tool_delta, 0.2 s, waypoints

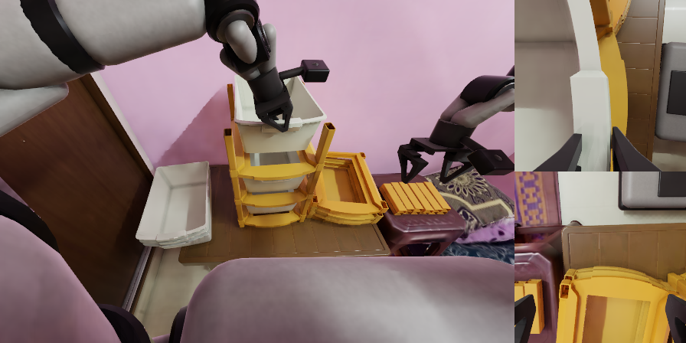R 395 328 286, -1 97 -26, -100 -1 0, 89. L 56 228 367, 39 91 16, 9 13 -99, 18. Base. Camera 721, -1 72 69, 100 1 0

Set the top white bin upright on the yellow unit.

R500500500500500500499 L496500507499500500487
